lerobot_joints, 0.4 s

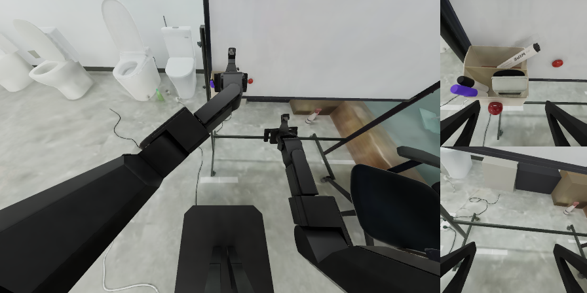R joints -6 8 0 -87 0 0 34, 608 -264 830, 85 -8 -52, -1 -99 13, 99. L joints 47 3 -50 70 21 47 -52, 737 -20 1002, 83 -3 -56, -2 -100 2, 84. Torso joints 40. Base. Camera 218 26 1337, 50 0 -87, 0 -100 0
{"right_j1.pos": -5.5, "right_j2.pos": 7.5, "right_j3.pos": -0.1, "right_j4.pos": -86.8, "right_j5.pos": 0.2, "right_j6.pos": 0.0, "right_j7.pos": 34.2, "right_grip.pos": 99, "left_j1.pos": 47.1, "left_j2.pos": 3.3, "left_j3.pos": -50.0, "left_j4.pos": 69.8, "left_j5.pos": 20.7, "left_j6.pos": 46.6, "left_j7.pos": -52.4, "left_grip.pos": 84, "t1.pos": 40.0, "forward.pos": 0.0, "left.pos": 0.0, "turn_left.pos": 0.0}

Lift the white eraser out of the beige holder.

{"right_j1.pos": -5.5, "right_j2.pos": 7.5, "right_j3.pos": -0.1, "right_j4.pos": -86.8, "right_j5.pos": 0.2, "right_j6.pos": 0.0, "right_j7.pos": 34.2, "right_grip.pos": 99, "left_j1.pos": 49.4, "left_j2.pos": 5.4, "left_j3.pos": -47.9, "left_j4.pos": 60.6, "left_j5.pos": 26.8, "left_j6.pos": 43.2, "left_j7.pos": -45.6, "left_grip.pos": 84, "t1.pos": 40.0, "forward.pos": 0.0, "left.pos": -0.2, "turn_left.pos": 0.0}
